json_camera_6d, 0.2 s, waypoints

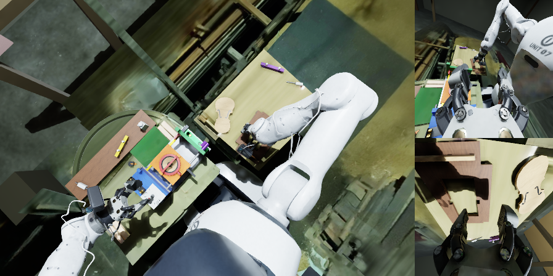R 217 -27 1061, -6 0 100, -81 -58 -5, 68. L -213 175 679, 82 -57 7, 53 69 -49, 60. Camera 1132, 0 -10 -99
{"right": {"position": [0.217, -0.027, 1.061], "rotation": [-0.584, 0.811, -0.040, -0.810, -0.585, -0.046], "gripper": 0.068}, "left": {"position": [-0.213, 0.175, 0.679], "rotation": [-0.233, -0.440, -0.867, 0.526, 0.693, -0.493], "gripper": 0.060}}

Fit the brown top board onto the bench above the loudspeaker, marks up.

{"right": {"position": [0.217, -0.026, 1.090], "rotation": [-0.584, 0.811, -0.038, -0.809, -0.586, -0.046], "gripper": 0.069}, "left": {"position": [-0.213, 0.175, 0.679], "rotation": [-0.234, -0.445, -0.865, 0.521, 0.694, -0.498], "gripper": 0.061}}
